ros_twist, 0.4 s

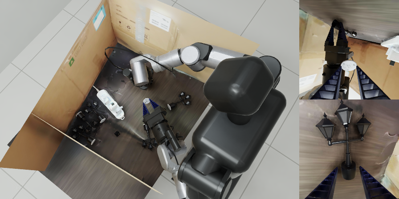R 434 -100 21, 4 -23 -97, 28 -93 23, 53. L 350 32 130, 81 -49 -33, 38 86 -33, 35. Camera 130 318 1344, 17 -24 -96, -81 -59 0

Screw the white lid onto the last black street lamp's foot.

right_twist: {linear: {x: 0.001, y: 0.000, z: 0.000}, angular: {x: 0.00, y: 0.00, z: 0.00}}
right_gripper: {position: 0.000}
left_twist: {linear: {x: 0.000, y: 0.000, z: 0.000}, angular: {x: 0.00, y: 0.00, z: 0.00}}
left_gripper: {position: 0.025}
